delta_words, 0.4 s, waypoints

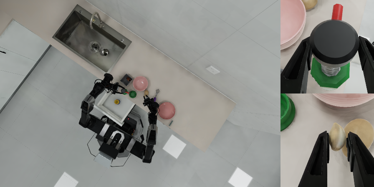R 48 1402 60, -40 49 77, 88 -1 47, 16. L -152 1284 105, 85 45 -27, -30 -2 -95, 42. Camera 1478, 0 100 6, 100 0 0

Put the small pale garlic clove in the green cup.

R left 103 down 11 away 21 ccw 11 close 7 L down 1 tipaway 0 close 42
